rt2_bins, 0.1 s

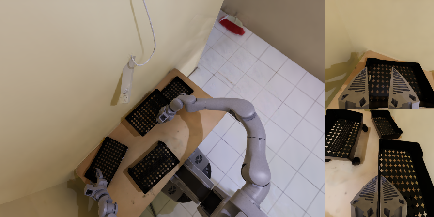R 559 -146 126, 14 43 -89, 99 -3 14, 5. L 615 432 124, 66 9 -75, 31 -94 16, 84. Camera 400 -34 1366, 16 -16 -97, -72 -69 -1

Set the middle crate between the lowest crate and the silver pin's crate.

0 130 146 126 127 128 127 255 128 128 128 128 128 128 75
